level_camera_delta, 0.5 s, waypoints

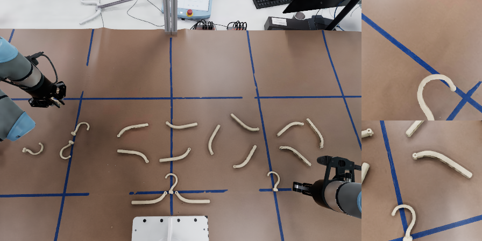R 419 691 24, 4 99 15, 97 -1 -23, 31. L -462 715 341, -1 100 0, 78 1 63, 17. Camera 798, 2 93 36, 100 -2 0

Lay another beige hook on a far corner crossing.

R500500500500500500499 L513517528501515500483
